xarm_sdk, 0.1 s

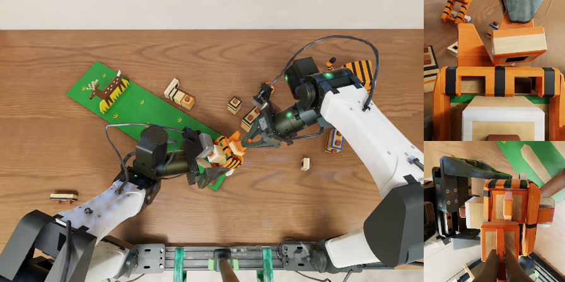R 260 -53 197, -22 74 -63, 5 -64 -77, 5. L 244 9 141, 21 -93 -30, -93 -29 22, 78. Camera 65 33 784, 33 -1 -95, -1 -100 0
right.set_servo_cartesian([260.3, -52.8, 197.3, -129.3, 6.2, 11.6])
right.set_gripper_position(49)
left.set_servo_cartesian([244.3, 8.8, 140.8, 143.5, -67.9, -38.5])
left.set_gripper_position(716)

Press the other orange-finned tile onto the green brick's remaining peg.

right.set_servo_cartesian([257.5, -51.8, 194.1, -129.3, 7.0, 11.6])
right.set_gripper_position(0)
left.set_servo_cartesian([257.0, 6.5, 151.7, 146.7, -69.5, -40.0])
left.set_gripper_position(345)
